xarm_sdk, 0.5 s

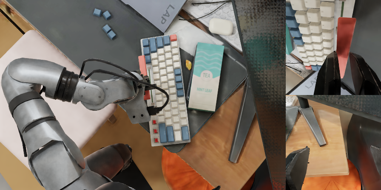R 230 -134 96, 92 19 -33, 20 -98 -2, 80. L 236 220 63, 41 8 -91, -83 44 -34, 16. Camera 125 65 878, 11 15 -98, 82 -57 0
right.set_servo_cartesian([230.2, -134.1, 95.6, -176.1, -70.5, 7.7])
right.set_gripper_position(850)
left.set_servo_cartesian([235.7, 219.8, 62.5, -159.7, 14.4, -112.6])
left.set_gripper_position(168)

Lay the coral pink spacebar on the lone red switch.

right.set_servo_cartesian([230.2, -134.3, 95.6, -176.2, -70.5, 7.7])
left.set_servo_cartesian([239.8, 202.2, 53.4, -159.3, 14.7, -114.1])
left.set_gripper_position(98)
